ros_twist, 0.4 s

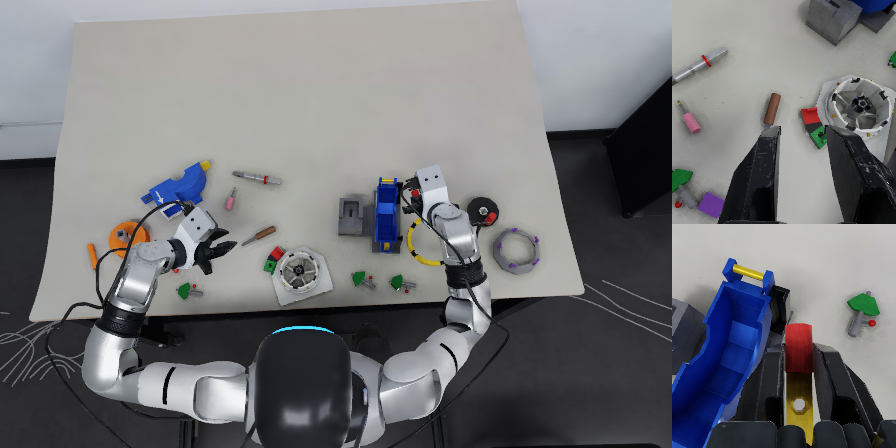R 380 -206 111, 62 22 -75, 30 -95 -2, 15. L 282 171 162, 43 -62 -66, -78 -62 7, 25. Camera -10 -36 1051, 34 0 -94, -1 -100 -1

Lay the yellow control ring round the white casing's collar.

right_twist: {linear: {x: -0.038, y: 0.209, z: 0.066}, angular: {x: 0.04, y: -0.01, z: 0.67}}
right_gripper: {position: 0.000}
left_twist: {linear: {x: -0.038, y: 0.004, z: -0.041}, angular: {x: -0.17, y: -0.09, z: -0.18}}
left_gripper: {position: 0.025}
